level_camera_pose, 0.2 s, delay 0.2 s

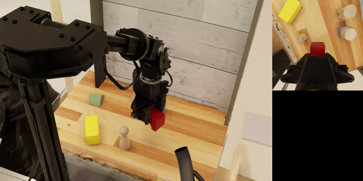R 28 506 467, 0 100 0, 69 0 72, 29. Camera 599, 0 69 73, 100 0 0
R507626367500600500569500572029

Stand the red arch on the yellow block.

R492621381501600500588499548000
